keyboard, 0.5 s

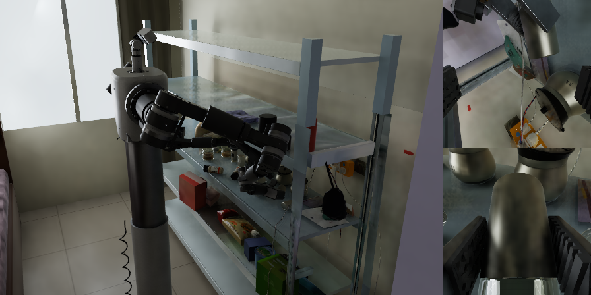R 272 845 1691, 59 40 70, 76 1 -64, 39. L 242 774 1760, 63 43 -65, 2 82 57, 80. Camera 904, 0 34 94, 100 0 0

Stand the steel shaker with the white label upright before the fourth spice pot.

R> a14 r16 w7 i12 q5 l10 x12
